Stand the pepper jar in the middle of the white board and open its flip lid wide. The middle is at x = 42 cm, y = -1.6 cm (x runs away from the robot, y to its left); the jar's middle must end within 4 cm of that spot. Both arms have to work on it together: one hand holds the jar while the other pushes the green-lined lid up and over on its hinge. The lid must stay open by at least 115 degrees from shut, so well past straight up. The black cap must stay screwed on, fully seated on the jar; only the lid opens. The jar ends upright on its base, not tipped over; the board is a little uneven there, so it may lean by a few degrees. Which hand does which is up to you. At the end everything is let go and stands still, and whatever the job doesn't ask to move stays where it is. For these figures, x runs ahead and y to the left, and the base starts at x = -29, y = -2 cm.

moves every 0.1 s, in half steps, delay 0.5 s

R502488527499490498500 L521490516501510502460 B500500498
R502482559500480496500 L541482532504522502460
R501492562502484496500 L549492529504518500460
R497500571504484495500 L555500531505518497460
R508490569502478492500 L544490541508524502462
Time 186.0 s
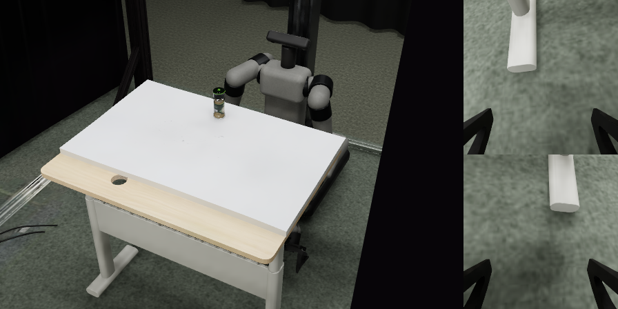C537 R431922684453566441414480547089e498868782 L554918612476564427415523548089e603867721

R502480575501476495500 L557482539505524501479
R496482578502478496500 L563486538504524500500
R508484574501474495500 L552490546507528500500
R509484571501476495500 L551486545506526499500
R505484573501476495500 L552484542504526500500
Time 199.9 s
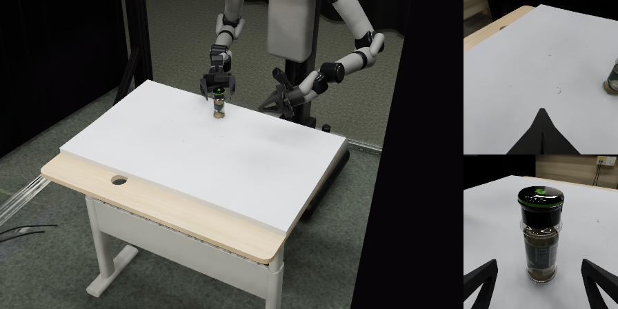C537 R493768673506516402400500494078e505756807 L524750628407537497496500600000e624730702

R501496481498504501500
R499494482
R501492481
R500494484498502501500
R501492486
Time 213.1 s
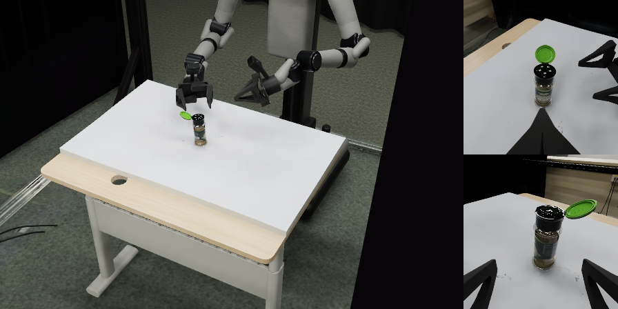C537 R476760647521511403402498479079e493750779 L505740628408537492492500600000e610730697

R495500503
R495500503
R497500502
hold
hold
hold
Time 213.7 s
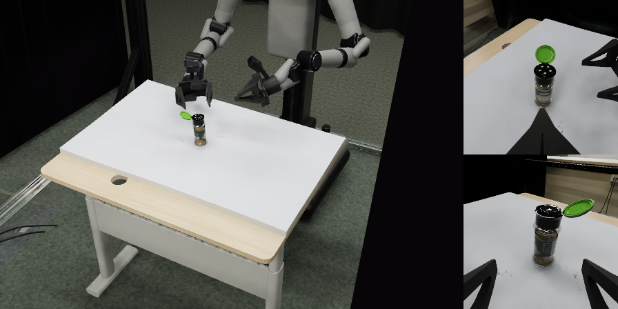C537 R476760649521512403402498479079e493750781 L505740628408537492492500600000e610730697

hold
hold
hold
hold
R500496500
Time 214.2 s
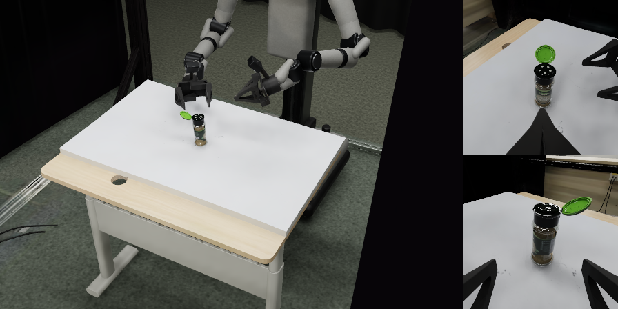C537 R475760649520512403402499480079e493750781 L505740628408537492492500600000e610730697

R500496500
hold
hold
hold
hold
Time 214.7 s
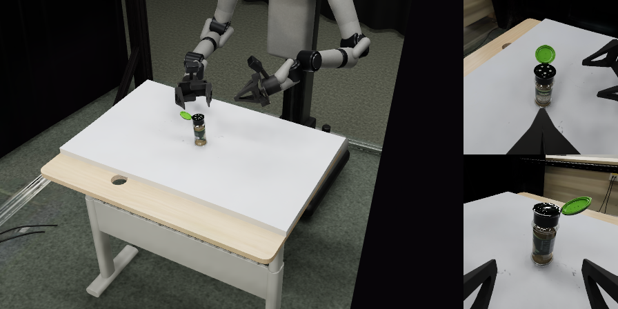C537 R475760649520512403402499480079e493750781 L505740628408537492492500600000e610730697

hold
hold
hold
hold
hold
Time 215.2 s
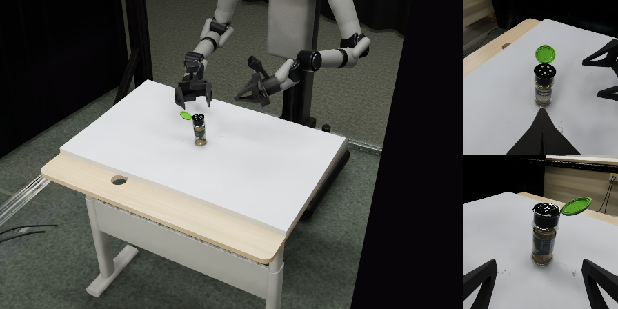C537 R475760649520512403402499480079e493750781 L505740628408537492492500600000e610730697

done
